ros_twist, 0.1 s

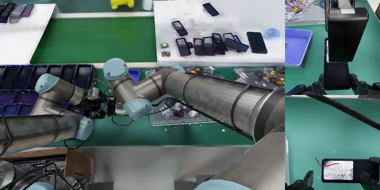R 368 77 46, 0 0 -100, 0 100 0, 87. L 368 159 26, 0 -58 -81, -100 0 0, 52. Camera 69 -7 756, 46 1 -89, -1 -100 -1

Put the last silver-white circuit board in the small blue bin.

right_twist: {linear: {x: -0.003, y: -0.012, z: -0.077}, angular: {x: 0.00, y: 0.00, z: 0.00}}
right_gripper: {position: 0.088}
left_twist: {linear: {x: 0.000, y: 0.000, z: 0.000}, angular: {x: 0.00, y: 0.00, z: 0.00}}
left_gripper: {position: 0.012}
